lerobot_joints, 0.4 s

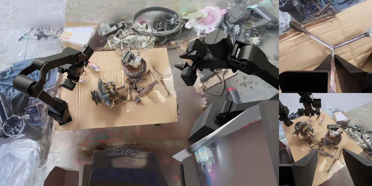R joints 1 62 83 -59 2 1, 131 -136 333, 36 69 -62, 89 -46 0, 43. L joints 40 87 45 -52 -22 -96, 217 370 28, 8 36 -93, 94 -33 -5, 4. Camera -282 12 990, 39 1 -92, 1 -100 -1
{"right_j1.pos": 0.8, "right_j2.pos": 62.5, "right_j3.pos": 82.6, "right_j4.pos": -58.6, "right_j5.pos": 1.8, "right_j6.pos": 1.5, "right_grip.pos": 50, "left_j1.pos": 39.7, "left_j2.pos": 87.1, "left_j3.pos": 44.8, "left_j4.pos": -52.5, "left_j5.pos": -21.6, "left_j6.pos": -95.7, "left_grip.pos": 5}

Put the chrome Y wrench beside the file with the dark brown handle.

{"right_j1.pos": 0.8, "right_j2.pos": 62.5, "right_j3.pos": 82.6, "right_j4.pos": -58.6, "right_j5.pos": 1.8, "right_j6.pos": 1.5, "right_grip.pos": 49, "left_j1.pos": 39.7, "left_j2.pos": 88.9, "left_j3.pos": 43.0, "left_j4.pos": -49.3, "left_j5.pos": -21.6, "left_j6.pos": -95.6, "left_grip.pos": 0}
